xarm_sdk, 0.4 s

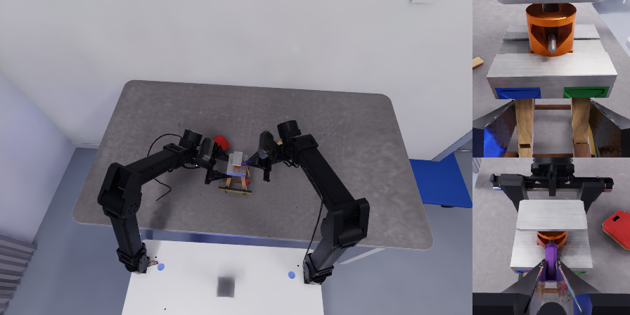R 330 -67 188, 5 77 -64, 100 -7 -1, 10. L 335 4 125, -8 -92 -39, -100 8 0, 61. Camera -108 -41 973, 50 3 -86, 5 -100 0
right.set_servo_cartesian([329.9, -66.7, 188.5, -179.2, -50.2, 85.6])
right.set_gripper_position(94)
left.set_servo_cartesian([335.1, 4.3, 125.1, -179.4, -66.9, -95.4])
left.set_gripper_position(591)

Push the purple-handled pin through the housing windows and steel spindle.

right.set_servo_cartesian([329.8, -61.9, 190.1, -179.9, -50.8, 86.8])
right.set_gripper_position(0)
left.set_servo_cartesian([335.1, 5.6, 122.3, -180.0, -65.9, -94.6])
left.set_gripper_position(199)
